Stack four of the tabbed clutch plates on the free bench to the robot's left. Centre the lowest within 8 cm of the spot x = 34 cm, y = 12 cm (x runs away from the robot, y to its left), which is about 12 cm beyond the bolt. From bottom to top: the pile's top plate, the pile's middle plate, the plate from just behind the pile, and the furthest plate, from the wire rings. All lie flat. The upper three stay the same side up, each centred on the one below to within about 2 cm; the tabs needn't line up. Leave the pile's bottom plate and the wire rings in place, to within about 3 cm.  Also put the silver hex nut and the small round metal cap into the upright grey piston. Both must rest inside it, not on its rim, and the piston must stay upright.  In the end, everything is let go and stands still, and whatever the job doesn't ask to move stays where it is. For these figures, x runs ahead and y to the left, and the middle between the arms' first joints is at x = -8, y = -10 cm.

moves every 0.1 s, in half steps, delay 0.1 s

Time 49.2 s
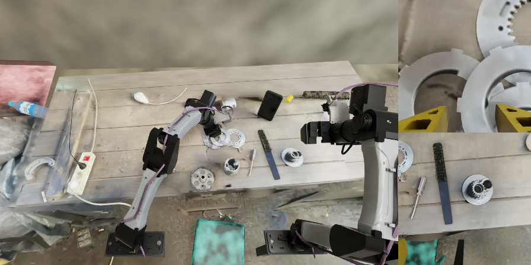C558 R594650339499589545600502500094 L518722391543589514531500405035

L507508500
L507508500
L508508498
L508508498
L506506499
L507508500
L507506500
L507506500
L506506499
L506510499
L506512499
L506514499
L506514499
L506516499498502499493
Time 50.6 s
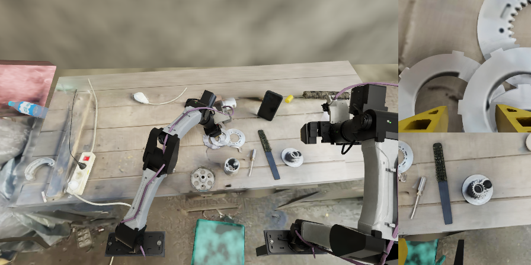C558 R594650339499589545600502500094 L518722391544588515531500405035

L504518498498502499493
L504518498498502499467
L504518498498502499471
L501518498499500502477
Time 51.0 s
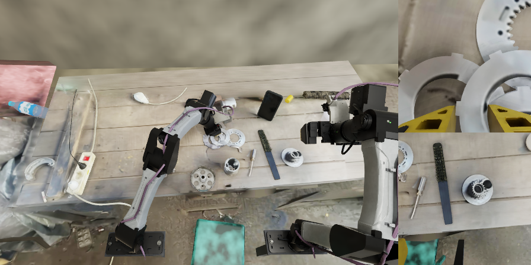C558 R594650339499589545600502500094 L519722391545588515531500405023

L501518498499500502477
L501518498499500502477
L501496498
L502474497
L499434497
L501396498499498502490
L476372496501494498490
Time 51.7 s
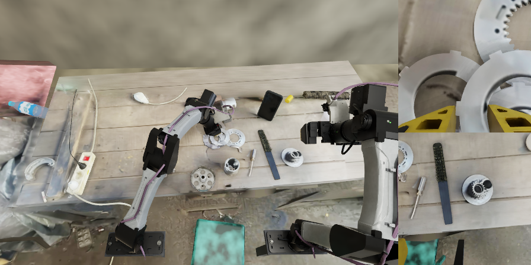C558 R594650339499589545600502500094 L518720390544589513531499405023

L447372487498490499490
L413414473494490501490
L399426475498488499490
L402432482505490496490
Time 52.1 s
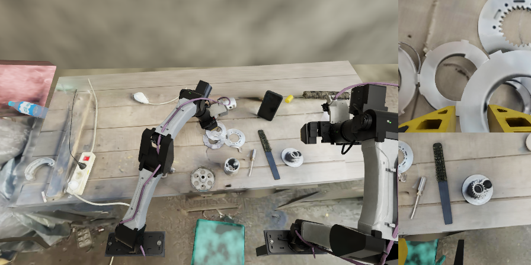C558 R594650339499589545600502500094 L510708389542590513535497406023

L444434498512496493490
L455438504515498491490
L450444501515498491490
L434448491513498491490
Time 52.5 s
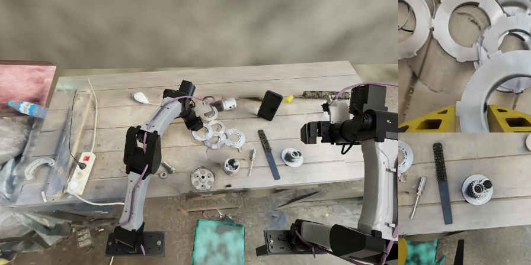C558 R594650339499589545600502500094 L496707387539591513541496409023

L451440499514500490490
L445436508516498489490
L446438503516498489490
L434444491513498491490
